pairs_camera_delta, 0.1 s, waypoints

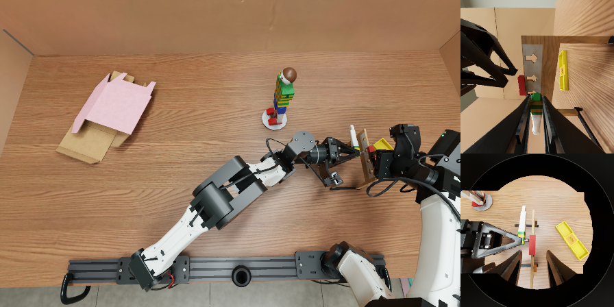R 393 7 658, 0 -27 96, 100 -2 -1, 41. L 353 1 719, 100 0 0, 1 36 93, 19. Camera 784, 0 -35 -94

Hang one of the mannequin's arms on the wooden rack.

R: position x=-6 y=+0 z=+16 rotation rx=-0.7 ry=-0.5 rz=-0.3 grip=-1 | L: position x=+1 y=-7 z=-3 rotation rx=+0.8 ry=-0.1 rz=-1.1 grip=-11
